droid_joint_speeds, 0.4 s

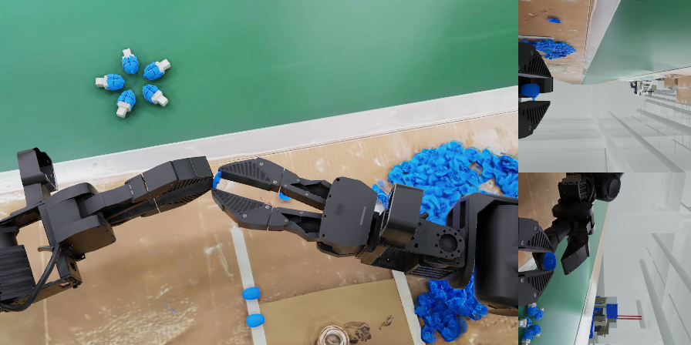R joints -46 -54 100 -104 -43 -38 -7, 387 25 124, 46 89 -1, 89 -46 0, 23. L joints -59 63 -95 -98 136 27 -38, 403 52 132, 20 -98 0, -1 0 100, 29. Camera 151 31 768, 35 -7 -93, -19 -98 0

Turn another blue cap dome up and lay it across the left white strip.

[0.00, 0.00, 0.00, 0.00, 0.00, 0.00, 0.00, 0.83, 0.01, 0.00, 0.00, -0.01, 0.01, -0.01, 0.00, 0.91]
